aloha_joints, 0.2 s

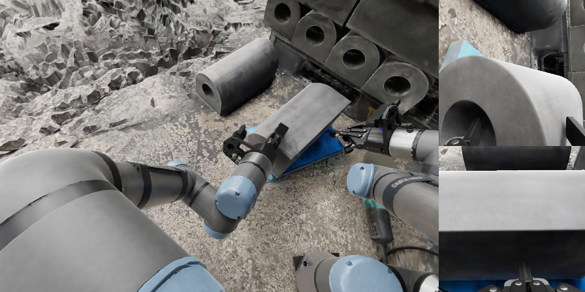R joints -106 -86 -147 -5 125 -44, 396 -395 146, 57 44 -69, 61 -79 1, 1. L joints -133 -116 -129 36 95 -87, 390 -206 150, 70 -52 -49, 32 -39 87, 87. Camera 67 11 755, 45 -7 -89, -8 -100 4
[-2.317, -2.030, -2.251, 0.621, 1.658, -1.512, 1.00, -1.843, -1.502, -2.570, -0.087, 2.183, -0.766, 0.01]

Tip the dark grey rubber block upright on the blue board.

[-2.316, -2.009, -2.234, 0.549, 1.658, -1.495, 1.00, -1.838, -1.496, -2.573, -0.086, 2.180, -0.761, 0.02]
